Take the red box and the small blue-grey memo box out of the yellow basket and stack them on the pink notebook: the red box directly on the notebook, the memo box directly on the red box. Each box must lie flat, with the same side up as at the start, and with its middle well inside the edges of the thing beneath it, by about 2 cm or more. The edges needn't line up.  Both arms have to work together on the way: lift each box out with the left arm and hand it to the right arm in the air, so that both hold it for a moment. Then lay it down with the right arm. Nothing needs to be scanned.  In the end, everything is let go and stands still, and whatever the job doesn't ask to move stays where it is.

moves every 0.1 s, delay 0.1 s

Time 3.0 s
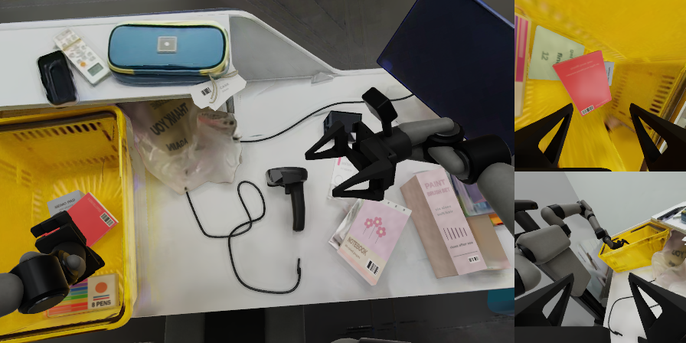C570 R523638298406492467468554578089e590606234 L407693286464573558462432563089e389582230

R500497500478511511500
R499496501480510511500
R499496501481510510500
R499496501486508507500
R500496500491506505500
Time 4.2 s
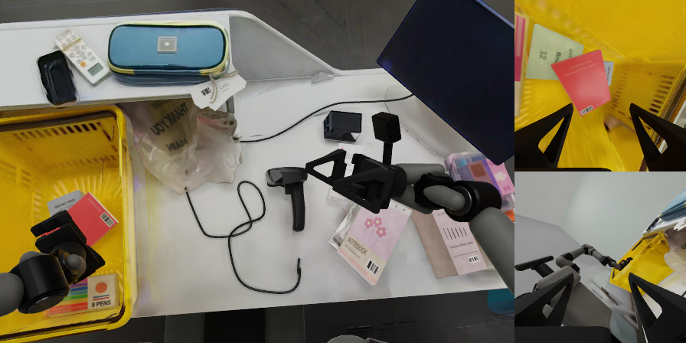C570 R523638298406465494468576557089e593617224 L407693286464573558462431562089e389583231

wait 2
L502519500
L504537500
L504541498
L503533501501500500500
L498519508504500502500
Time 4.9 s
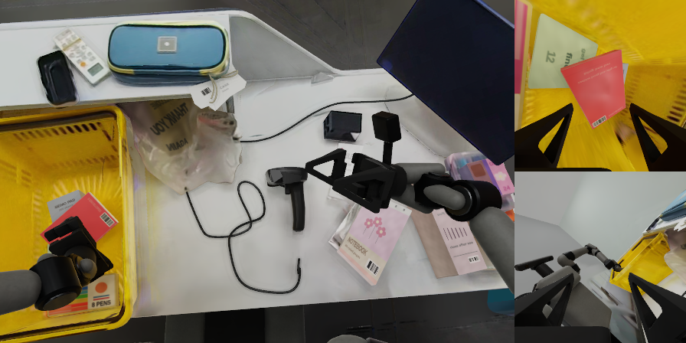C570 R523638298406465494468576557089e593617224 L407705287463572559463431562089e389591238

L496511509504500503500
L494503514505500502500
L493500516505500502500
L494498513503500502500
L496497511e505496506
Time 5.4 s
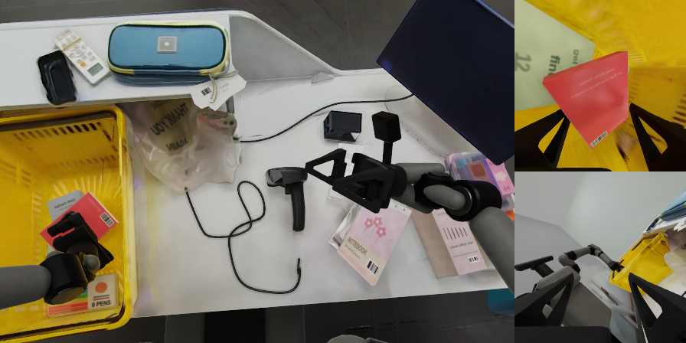C570 R523638298406465494468576557089e593617224 L403710292460566563466425556089e390596242

L497496510501500500485e506494506
L498495508501500500485
L499492505500500500471
L500491501499500499479
L500485501499501499470
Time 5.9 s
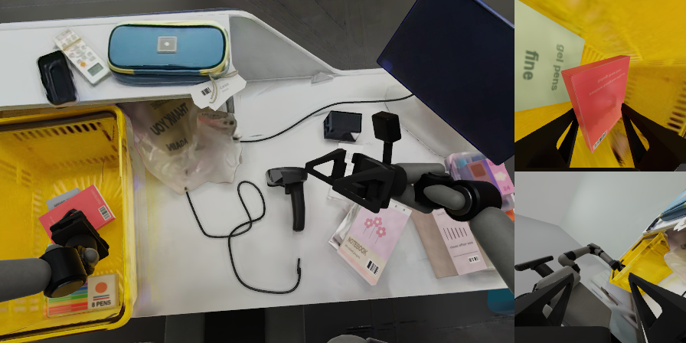C570 R523638298406465494468576557089e593617224 L403708295460565565466424555057e391595243

L500481498498501499482
L498474500499500500474
L498469502499500501483
L497463502499500501475
L497461500498500500481
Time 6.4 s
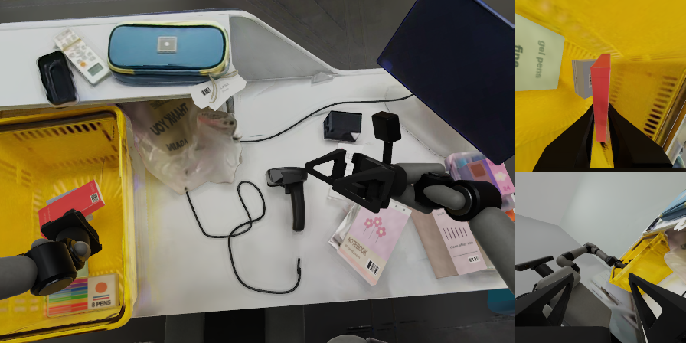C570 R523638298406465494468576557089e593617224 L403695296462567564465425557018e391586238

L496474501499500500483
L497487503501500501483
L499498499500500501483
L500500497
L500499498
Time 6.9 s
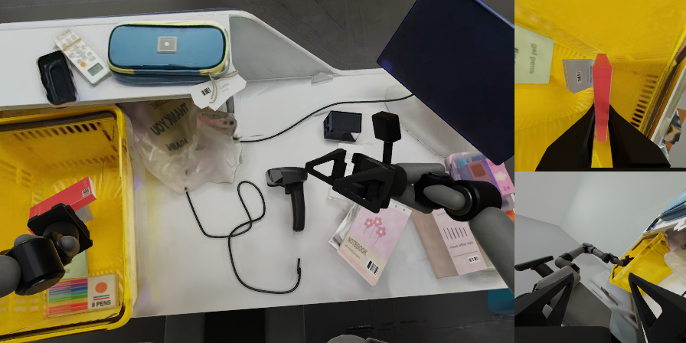C570 R523638298406465494468576557089e593617224 L402689296461566564465425556017e391581233

L500498498
L500499498
hold
hold
hold
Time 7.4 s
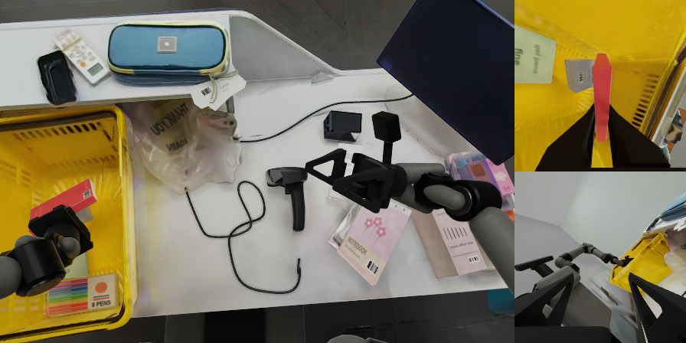C570 R523638298406465494468576557089e593618223 L403689296461567563465426557017e391580231

R500500500498501501500 L501492501
R500500500496502502500 L502484501501501501490
R500500499492503504500 L504473501502503501490
R500500499490504505500 L505467499502503502490
R500499499492504504500 L505468501502503502490
R500500500491504504500 L506467502502503502490
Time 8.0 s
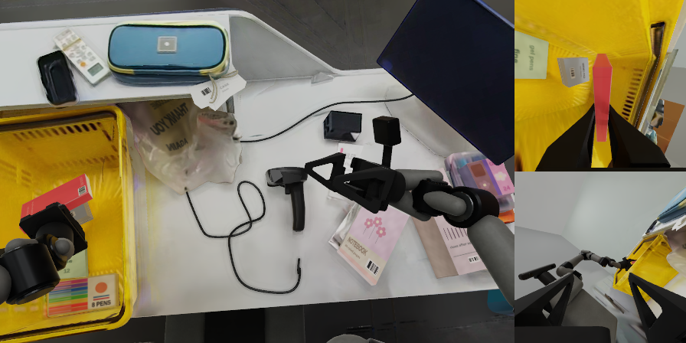C570 R523637298408460504467580551089e592623219 L405676296462564567470423556017e391575224

R501500500490504505500 L505466499502503502490
R501501498490504505500 L506464500502503502490
R500503501490504505500e494524487 L505463502503503502490
R498505503489504505500e495521491 L507463501503504502490
R498502505490503505500 L507465500502504502490
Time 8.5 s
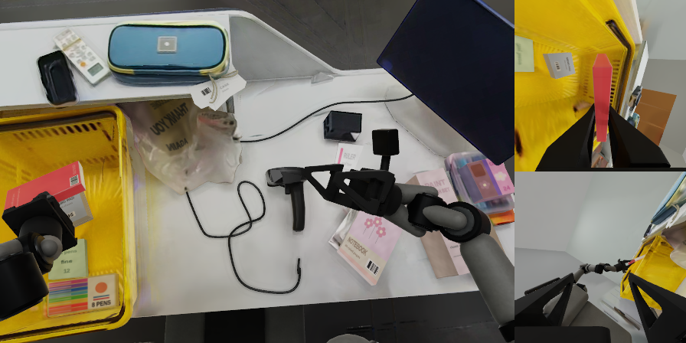C570 R523639299413455520464586536089e591630215 L408659295463560571477420555017e393569214

R495504513489500504500 L515470504504505503490
R491516520486498503500e505474531 L523474506505507505490e511487500
R495510517492499500500e501487523 L521483504503505504490e511487505
R497501522496500500500 L526487509505507504490
R494507525492499501500 L532495510505508505490
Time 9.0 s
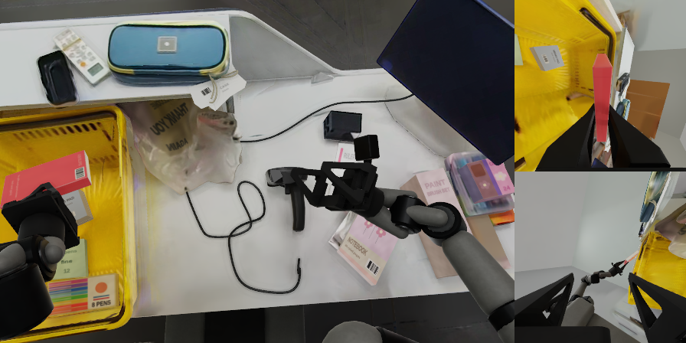C570 R519644306415455528459589519089e590630222 L416649296465553578487415551017e396565212

R492512523491498502500 L537497511505508505490
R492510519493496502500 L537502508503508505490
R492510516494494501500 L537502508503509505490
R492509516494494500500 L539501509504509505490
R491510511495492499500e488505524 L538501509504508505490
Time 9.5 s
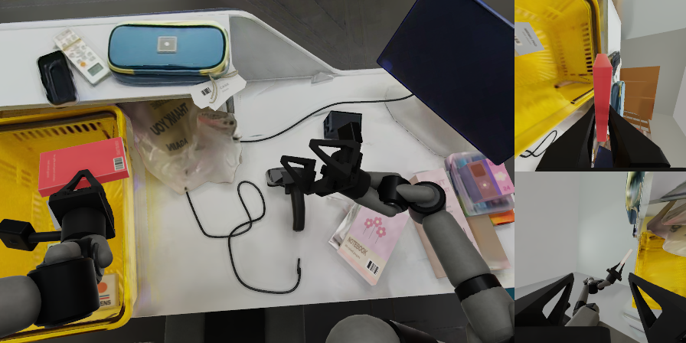C570 R515651314414457528456590503089e584639230 L432647301471543586501411545017e401563227

R491509506497490498500e487503525 L539502509504509505490
R493505506498490499500 L536500511505508505490
R493504505498490500500 L537500511505508505490
R493505504498490500500 L539500511505508505490
R492506504498491500500 L538500510504508505490
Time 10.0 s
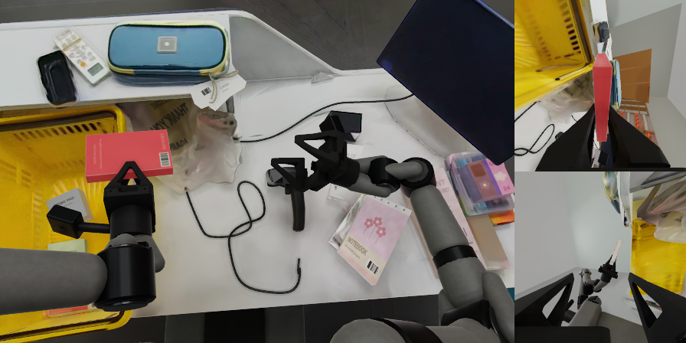C570 R510657316408463513462591487089e576642242 L452647306480532593516408535017e413564246

R495502505498494501500e488498519 L539500510504509505490
R496500503499495501500e493493515 L539499510505509505490
R499501502499496500500 L539500510505508505490
R501500503 L524500506503505503490
L521500505502504502490
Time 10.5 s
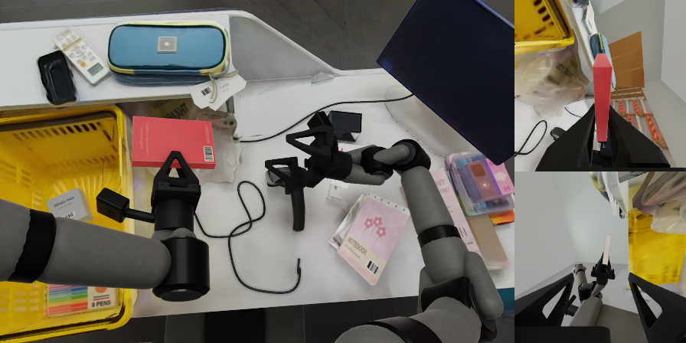C570 R507659317407464505463591483089e571642249 L468647310491524597529408526017e428564256

R502500501e505486504 L521499506503504502490e527494502
R503500501e506482505 L525499506503505502490e532492501
R504499502 L520498505502504502490
R505499503 L513501504501502502490
L509501503501501501490
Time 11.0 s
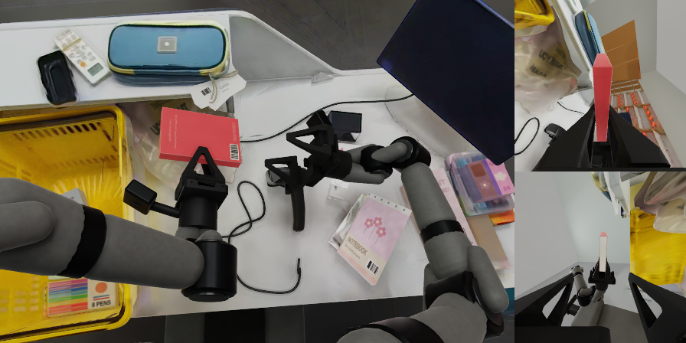C570 R508658317407463505462591482089e572639251 L477647312496520598534408520017e439563257

R500502499e503486504 L509500503501502500490e517494495
Re503483505 L508499504e518492493
R502498501 L507498504501501501490
R502498502e501493502 L506499503e503502502
L504500502
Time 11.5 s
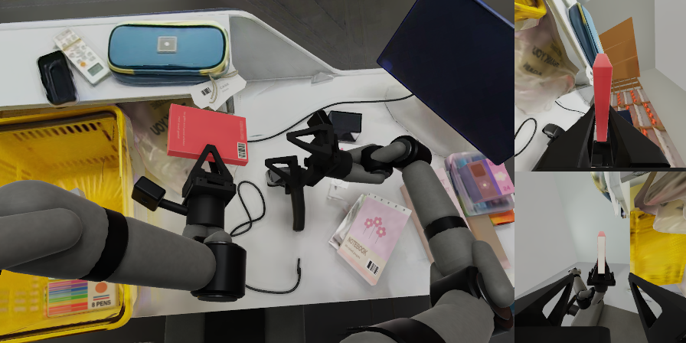C570 R508658317407463506462591483089e572636252 L480646312498519598537409518017e444562256

Re501493502 L503500502e499504504
R500501499 L506500503501501500490
R500500500 L508500503
L506500503
L505500501
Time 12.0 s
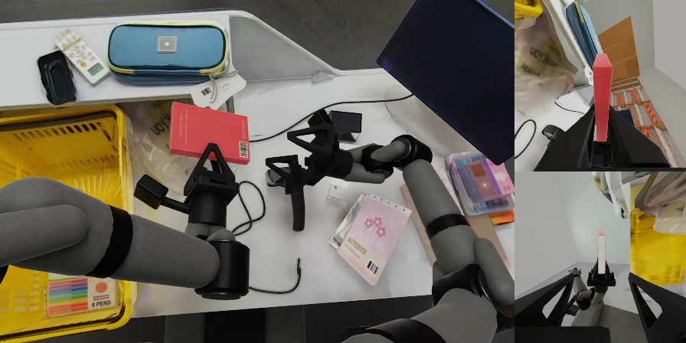C570 R508658317407463506462591483089e573634252 L481646313498518598538409517017e444562257

Re501493502 L503500501
Re501493502 L503499501
L503499501
L503500501
L502500501
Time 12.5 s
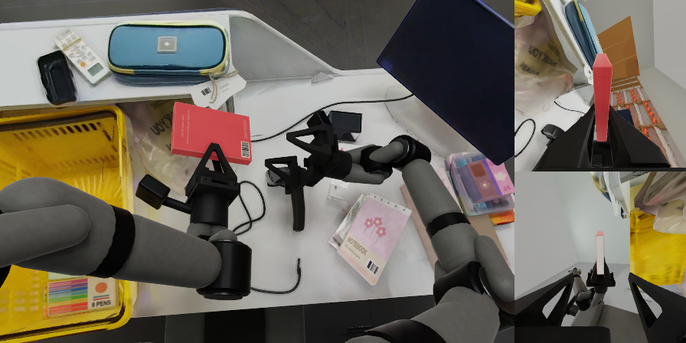C570 R508658317407463506462591482089e573633253 L481646313498518598538409517017e445562257

hold
hold
hold
hold
hold
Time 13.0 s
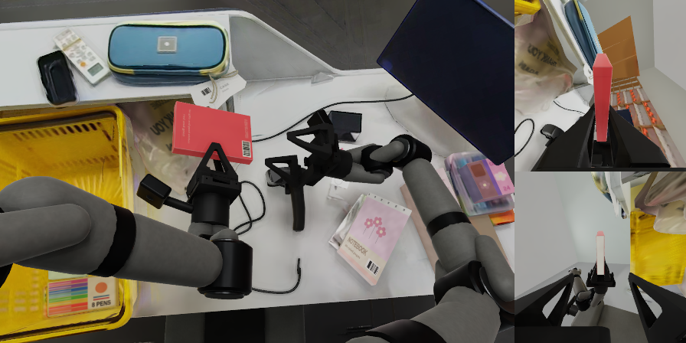C570 R508658317407462506462591482089e573633253 L482646313498518598537409517017e445563258

hold
hold
R493497501500500500479
R485494503500500500479
R474489505500499499474
R467485507501499499485
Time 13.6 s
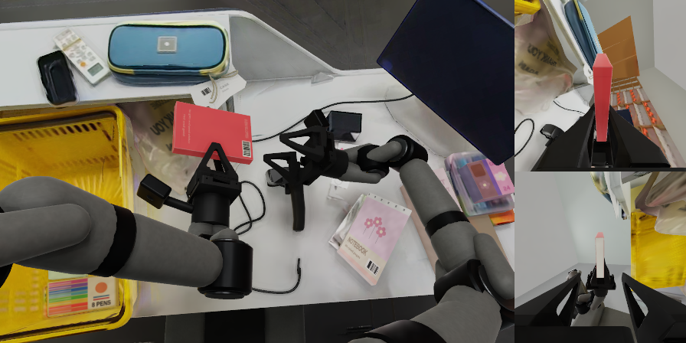C570 R504657318407463507462591482059e572631254 L482646313498518598537409517017e445563258

R468485505501499500481
R473488503501499500489
R480492500500498500479
R484493499500498500485
R490496499501499500469
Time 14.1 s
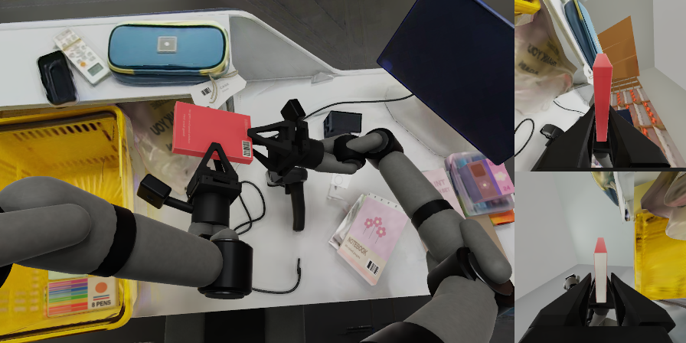C570 R493652321407463507462591482028e570629257 L482646313498518598537409517017e445563258

R494498498501499500477
R496498498500499500484e500496501
R496498498500499500484e500496501
R497498498500499500484
R497497499
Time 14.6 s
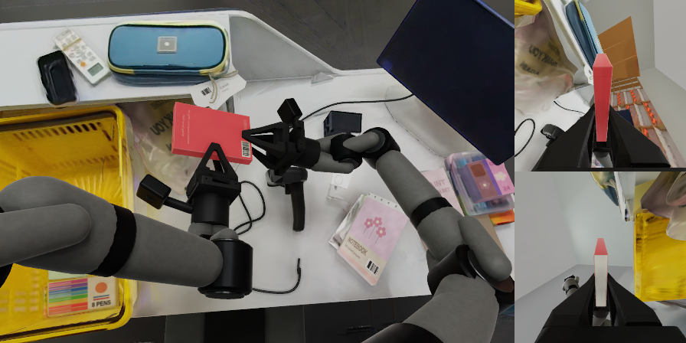C570 R492652321407463507463591482017e569628258 L481646313498518598537409517017e445563258

R497498499
R497498498
R498498498
R498497499
R498497499
R498497499
R498498499
R498498499
R498497499
R498498499 L500500500500501500518
R498498499 L500500500500501500518
R498499499 L500501500500500500516
R502502501 L498503499
R503502502 L498502499
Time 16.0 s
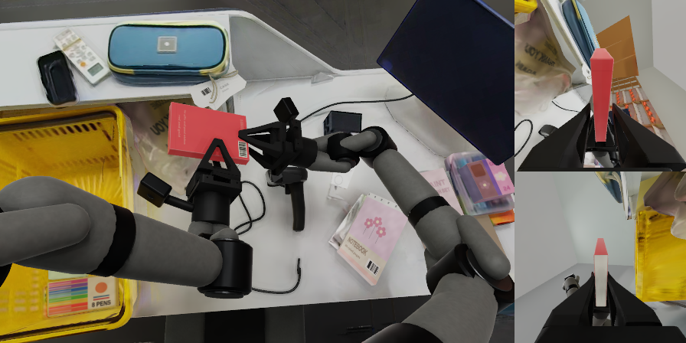C570 R491651320407462505462591482017e569628258 L482646314499517599537409516034e445563258

R503502502
R502501501
L498501499500500500521
L498500499500500500521
R507502500 L487494498500500500526
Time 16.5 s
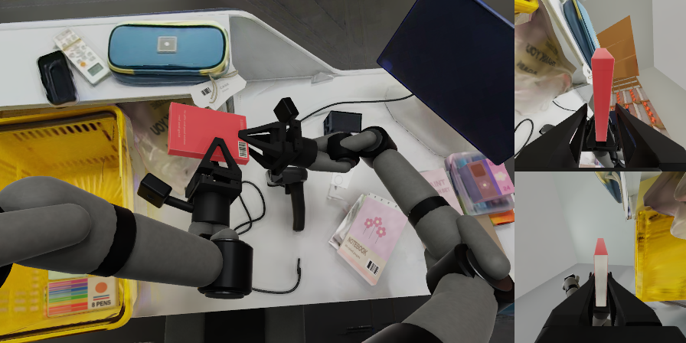C570 R491651320407463505462591482017e569628257 L482646313499517598537409516053e442562256

R512504499 L476490497500500500517
R527511496500501499490 L458489496499494497512
R538514495499503499490 L449488495499490493500e459487476
R544519486498506493490 L447494493498484486505
R544517480498509490490 L447499492497479482500
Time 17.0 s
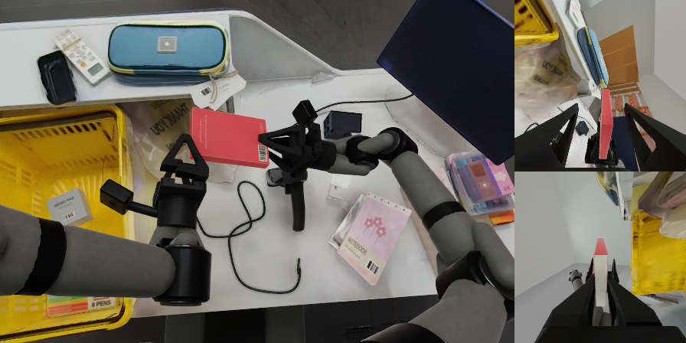C570 R504656318406467509466593484017e575624252 L464643310490520597525406522074e428559249

R545514475499513486490 L448503491497477480505
R545513473499515483490 L447505491496476479500
R546512472498515481490 L448506490496475479506
R546510473499515481490 L449508489496475479500e457511469
R544508474500515482490 L449509488495476479506e459514466
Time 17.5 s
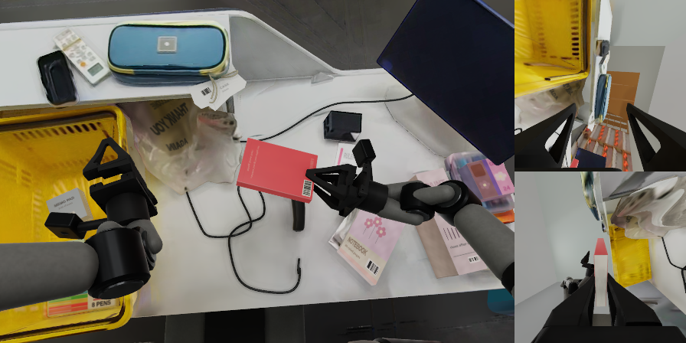C570 R526663304406496533491599486017e586604233 L438644306460534585480406528081e410560235

R544509473499515482490 L450509488495476477500
R544509473499515481490 L452506489496475477505
R543508473499515481490 L452505491497475478500
R543507474500515482490 L452505494498475479500
R543508473500514482490 L454509492497476479500
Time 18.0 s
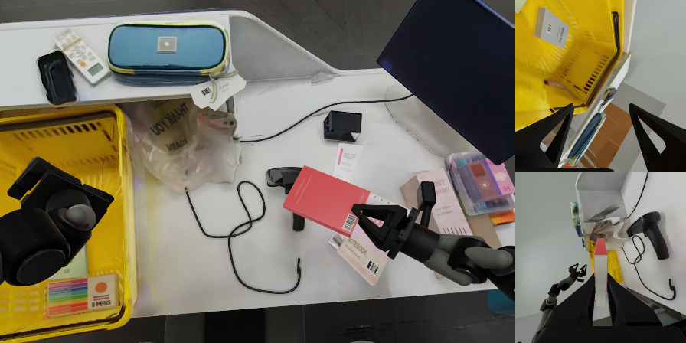C570 R547669290421525556519597483017e586583216 L413649300446559560436425516087e396566220

R542509473499513483490 L464523494497477479500e485514487
R539510474499513483490 L473535495497477480500e486517502
R531514479500509487490 L483554494495477480500
R523518482500505492490e498495503 L491563496495478479500
R514523488500502497490e504505512 L494565499496479480500
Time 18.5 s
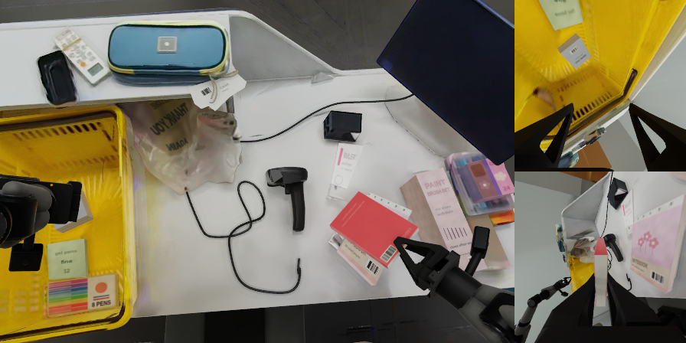C570 R566675279442543569539589477017e581574208 L400669298452581535412454487087e390574220

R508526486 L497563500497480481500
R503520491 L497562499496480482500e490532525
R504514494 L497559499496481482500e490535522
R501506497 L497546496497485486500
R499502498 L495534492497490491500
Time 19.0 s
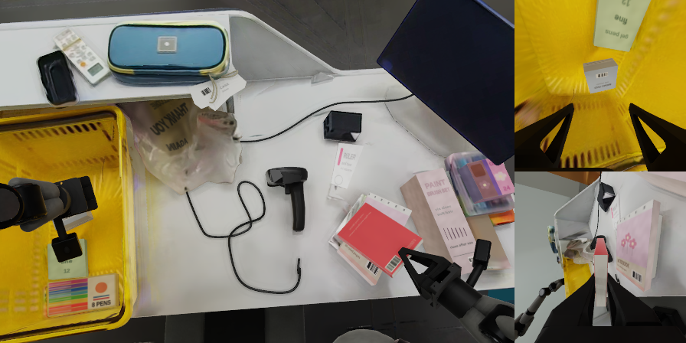C570 R569683276443544569538589475017e583577211 L398697298470594517411479458087e387585232

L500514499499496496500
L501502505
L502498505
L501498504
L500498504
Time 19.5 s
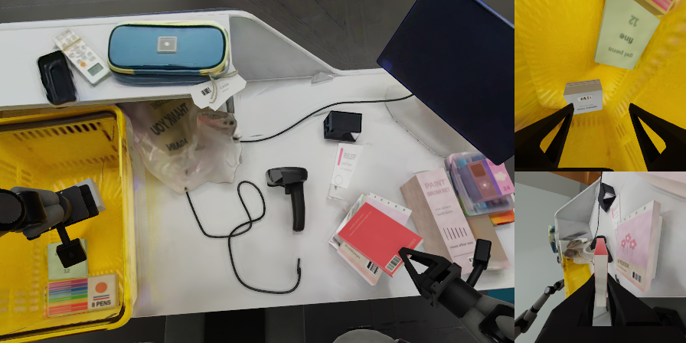C570 R569683276443544569539589476017e583578212 L398701297473595514412482456087e386589234

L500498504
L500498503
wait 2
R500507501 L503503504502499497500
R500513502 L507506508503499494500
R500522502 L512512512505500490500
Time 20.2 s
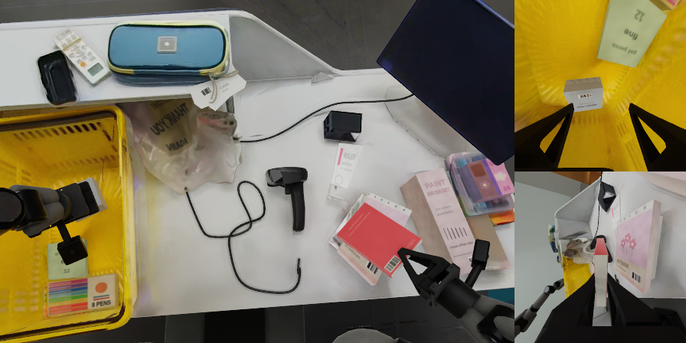C570 R568686275442543569538589476017e584580213 L399701300476596518412487454087e386590234

R501526503 L515516513505500488500
R500523502 L509519508503500492500
R500515503 L503520505501500496500
R501508503500500499514 L501521502
R503505502 L500521503
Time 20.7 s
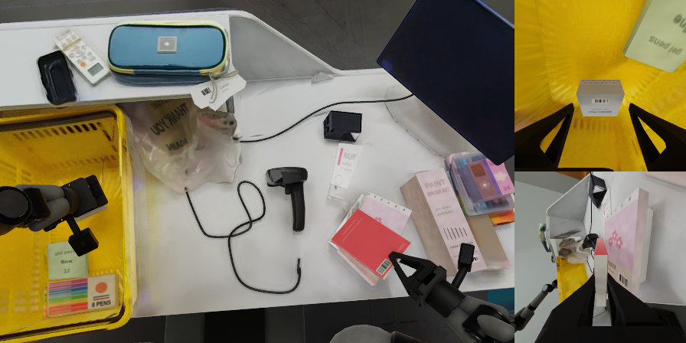C570 R568695275442544569538589476018e587587216 L402709305488597522412500453087e386595238

R503506501496499497518 L501519503
R504510500493498496509 L500518502
R504512499491498493519 L501511501500501499493e498511501
R503514498489499492516 L501506500500501500493e497507499
R500512498489500492521 L501503496499500500481
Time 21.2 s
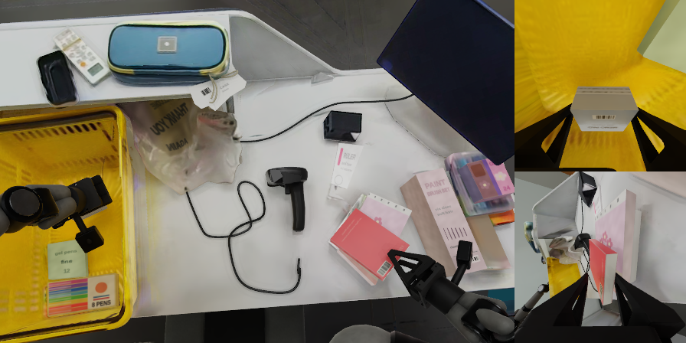C570 R570700275445554564545583469046e587588217 L402715308488596524412501453083e387601241

R497509502491500493515 L500504493498500500485
R497506501493499494514 L500503493499501500460
R500504499494500495508 L500503494499501500460
R503502495495500497505 L501497495499500500460
R505500492496500499500 L501491496
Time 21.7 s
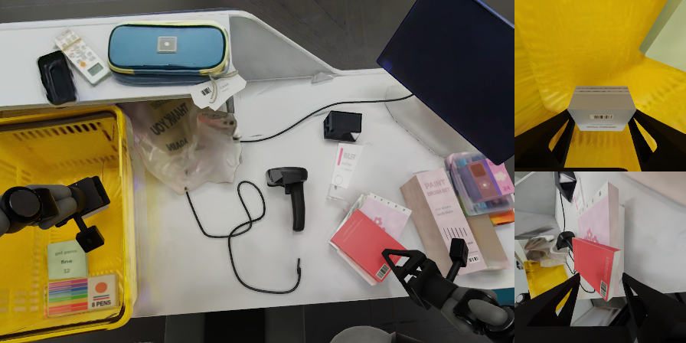C570 R570704274451567555554574459069e587587217 L402715307488596524411501453074e386599240

R510496488497500499505 L501473497
R513492486 L500458498
R512477488500500499509 L499444502501504501490
R509465489499500500507 L499440501501508501490
R500459496503495500506 L503435501502514501490
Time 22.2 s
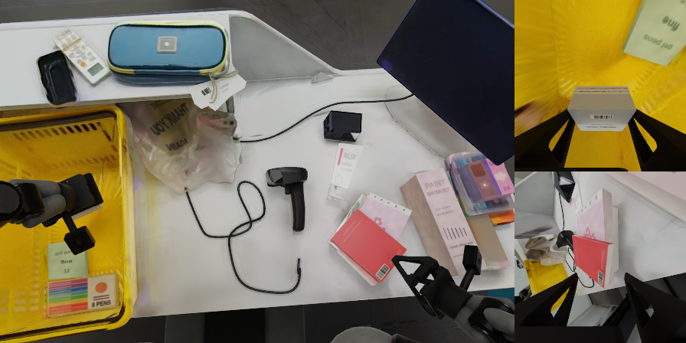C570 R575696268451569554554572457079e585581214 L404696305490597522409500459074e385590232

R492461502507490499500 L505432499502518501490e497474469
R478467508512482500500 L506429501502520500490e497477470
R469472512515477500500 L505431499502519500490
R466475516517475500500e498494502 L508437494501520500490
R466473519518475500500e499495504 L514435498502521500490
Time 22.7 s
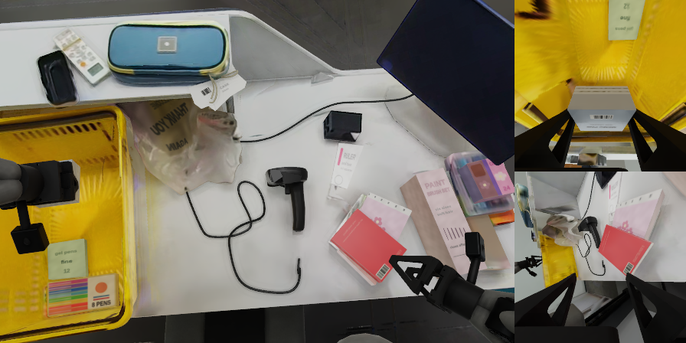C570 R563679274433556550562578496081e581573209 L408665301499597523400500492074e385578222

R467476513517476499506 L531452500503522500490
R467480508515476500506 L549476495502524500490
R467476514517475500505 L564494489500527499490
R465473518518475500500 L568500488500527499490e497512524
R464474517518475500500 L569501488500526500490e498516530
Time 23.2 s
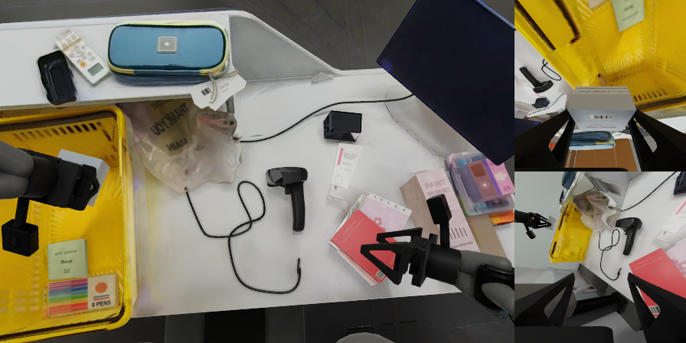C570 R547668279415544530553572545087e583574211 L432651299509596525406500535074e387576224

R465475516518475500500 L565508487499525500490
R465477516518475500500 L565510484498526500490
R464479516518475500500 L568505487499527500490
R464482515518474501500 L569503487500527500490
R464485514518474501500 L569502489501526500490
